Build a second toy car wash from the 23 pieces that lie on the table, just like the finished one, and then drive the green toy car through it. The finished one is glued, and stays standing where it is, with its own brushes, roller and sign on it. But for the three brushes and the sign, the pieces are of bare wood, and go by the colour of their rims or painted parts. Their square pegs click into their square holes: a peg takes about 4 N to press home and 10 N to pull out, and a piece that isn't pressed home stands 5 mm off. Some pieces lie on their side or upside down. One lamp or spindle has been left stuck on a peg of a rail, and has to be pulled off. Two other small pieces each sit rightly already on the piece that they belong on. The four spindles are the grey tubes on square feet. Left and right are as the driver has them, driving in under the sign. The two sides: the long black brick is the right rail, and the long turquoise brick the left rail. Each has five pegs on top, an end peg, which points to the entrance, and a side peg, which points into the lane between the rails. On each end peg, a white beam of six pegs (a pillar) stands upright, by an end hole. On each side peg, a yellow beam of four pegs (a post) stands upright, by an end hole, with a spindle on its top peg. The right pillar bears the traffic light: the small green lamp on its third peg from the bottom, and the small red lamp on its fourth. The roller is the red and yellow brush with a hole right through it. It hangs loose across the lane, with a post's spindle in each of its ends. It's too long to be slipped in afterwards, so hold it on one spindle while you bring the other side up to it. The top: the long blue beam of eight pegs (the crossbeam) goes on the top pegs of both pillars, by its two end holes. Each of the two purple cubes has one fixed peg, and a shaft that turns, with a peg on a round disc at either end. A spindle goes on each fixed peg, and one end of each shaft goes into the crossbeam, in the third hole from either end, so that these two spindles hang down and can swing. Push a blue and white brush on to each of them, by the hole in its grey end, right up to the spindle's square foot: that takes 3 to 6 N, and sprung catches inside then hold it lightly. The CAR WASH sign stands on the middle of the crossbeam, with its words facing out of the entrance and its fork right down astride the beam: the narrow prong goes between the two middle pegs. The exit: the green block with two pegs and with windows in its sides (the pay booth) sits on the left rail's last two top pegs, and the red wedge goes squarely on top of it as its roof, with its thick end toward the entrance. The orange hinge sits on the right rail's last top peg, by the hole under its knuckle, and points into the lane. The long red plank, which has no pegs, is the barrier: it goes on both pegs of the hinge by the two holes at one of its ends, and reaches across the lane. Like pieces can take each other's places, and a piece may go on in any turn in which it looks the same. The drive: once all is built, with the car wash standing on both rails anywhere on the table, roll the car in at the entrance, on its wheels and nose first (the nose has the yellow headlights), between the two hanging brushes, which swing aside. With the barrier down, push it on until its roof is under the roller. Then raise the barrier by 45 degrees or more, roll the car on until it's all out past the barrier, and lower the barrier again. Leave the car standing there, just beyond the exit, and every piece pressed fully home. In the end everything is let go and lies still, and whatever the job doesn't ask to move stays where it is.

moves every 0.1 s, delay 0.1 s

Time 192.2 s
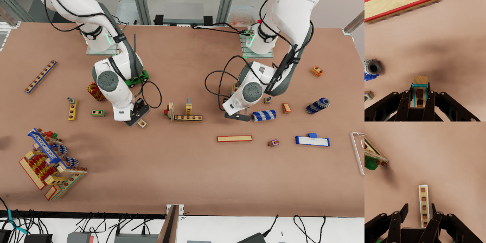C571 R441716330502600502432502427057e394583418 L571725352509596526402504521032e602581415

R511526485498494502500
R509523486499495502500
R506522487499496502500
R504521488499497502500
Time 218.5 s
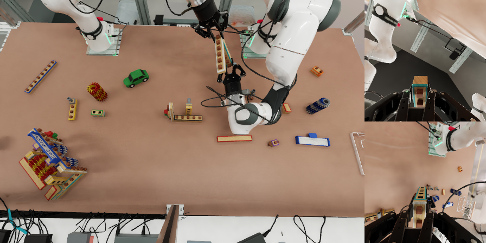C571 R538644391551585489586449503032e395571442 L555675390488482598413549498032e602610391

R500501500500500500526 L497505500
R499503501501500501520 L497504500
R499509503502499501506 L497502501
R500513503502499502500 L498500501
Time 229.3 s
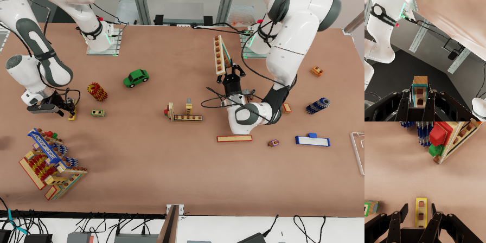C571 R340726336503597475400501492058e359575419 L555676390486483598414550497032e602610391

R500500505
R501500504
R502499502
R501498501
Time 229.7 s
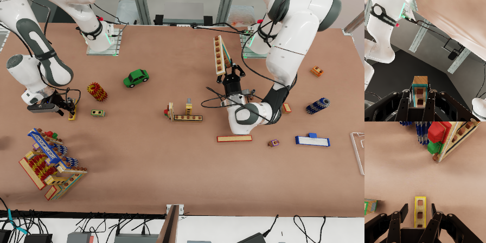C571 R340726337502597475400500492058e359575419 L555676390486483598414550497032e602610391

R501498500
R500498500
R500498500
R500498500
R500498500
R500498500
R500498500
R500498500
R500498500
R500498500
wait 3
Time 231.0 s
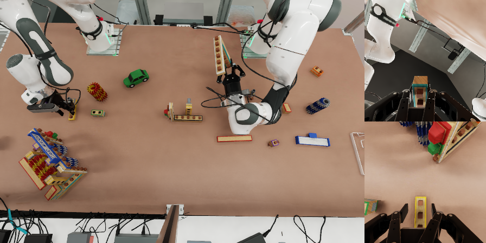C571 R340726337502597475400500492058e359575420 L555676390486483598414550497032e602610391

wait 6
R501506499
R501512498
R501516497
R500517496
R499519495
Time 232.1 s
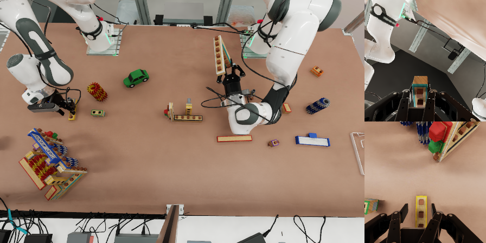C571 R341727338503597475400501493058e359575419 L555676390486483598414550497032e602610391

R498520493
R498520491
R498519489
R498518488
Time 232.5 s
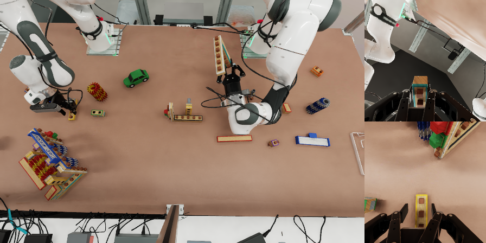C571 R341729339503597476400501493058e358576418 L555676390486483598414550497032e602610391

R498519486
R498517487
R498515487
R498513488
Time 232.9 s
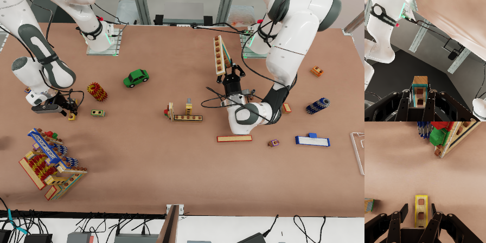C571 R341731338503597476400501492058e358577416 L555676390486483598414550497032e602610391

R498511488
R498510489
R498510489
R498510491
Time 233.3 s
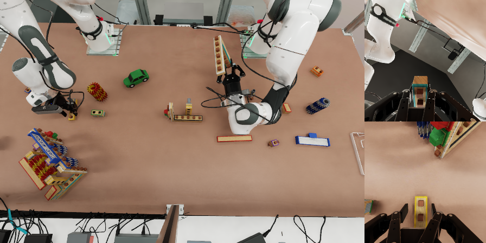C571 R341732337502597475400501492058e357579415 L555676390486483598414550497032e602610391

R499509493
R499506496
R500502499
R500498500
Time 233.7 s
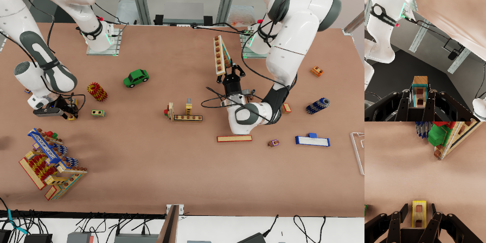C571 R340735335502597475400500492058e356581412 L555676390486483598414550497032e602610391

R501496501
R501495502
R501496502
R501496502
R501496502
R501496502
R501496502
R501497503
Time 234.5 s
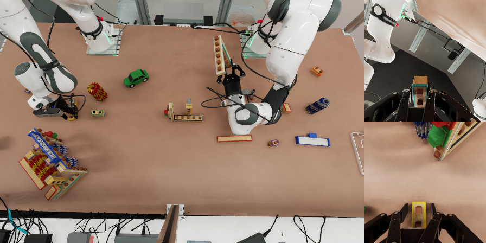C571 R340734334502597475400500492058e356581412 L555676390486483598414550497032e602610391

R501498504
R501499505
R501500504
R501500503
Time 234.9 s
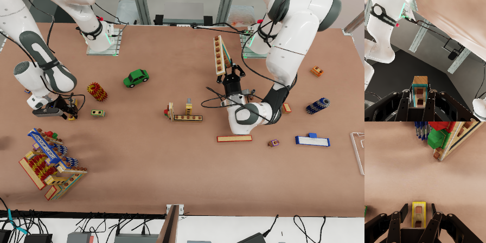C571 R340734335502597475400500492058e357580412 L555676390486483598414550497032e602610391

hold
hold
hold
hold
R501500500500500500460
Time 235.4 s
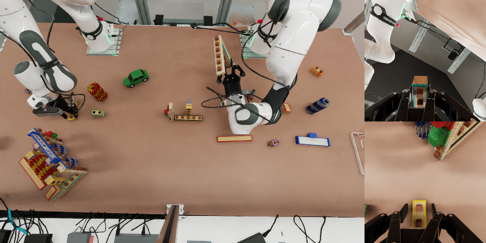C571 R340734335502597475400500492058e357580413 L555676390486483598414550497032e602610391

R501500500500500500460
R501500500500500500460
R501500500500500500460
R501500500500500500469
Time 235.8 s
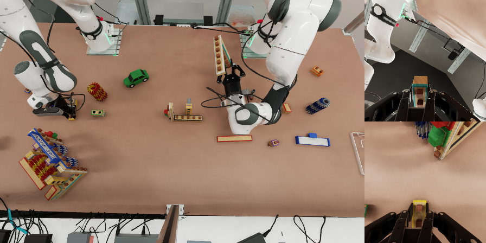C571 R340734336502597475400500492031e357580413 L555676390486483598414550497032e602610391

R501500500500500500469
R501500500500500500469
hold
R500500500
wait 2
L486499498498494505490
L472498496495487510490
L459496495493481514490
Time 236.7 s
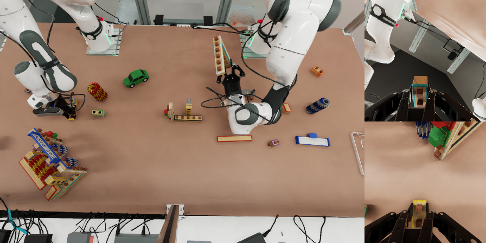C571 R340734335502597475400500492031e357580413 L552677390484485598413548493032e602609391

L452492496492478516490
L451490498491478517490
L451489499491477517490
L452489500490477517490
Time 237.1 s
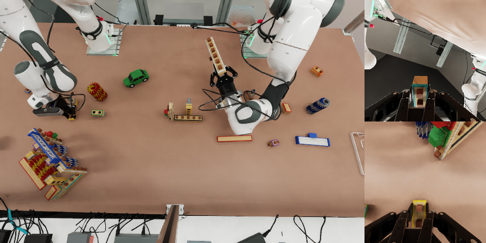C571 R340734335502597475400500492031e357580413 L539677386467492594410533471032e602605393

L452489500490477517490
R500485500 L454489500489478516490
R501470500501502499490 L455489499488478515490
R501469500 L466490501491483511490
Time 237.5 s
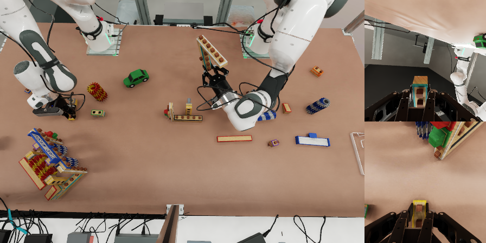C571 R340732335502597475400501492031e358579415 L525676385450497586414514451032e603599397

R507461502503505499490 L470491501492485510490
R513459506505508499490 L471491500493486509490
R516456509508511499490 L468492498492485510490
R513467508506508500490 L476493500494488507490
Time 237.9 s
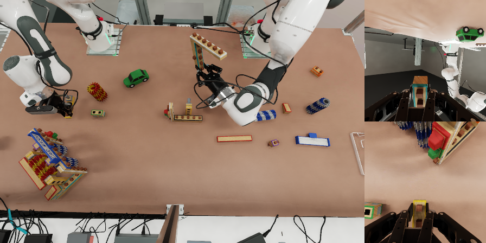C571 R343721336503598480400503499031e362573423 L517675384440501580420502440032e603594401

R514466507505509500490 L476493500494488507490
R512466508506510500490 L474492499492487508490
R513462508508511500490 L470492498491485509490
R509469504505508500490 L476492500493488507490
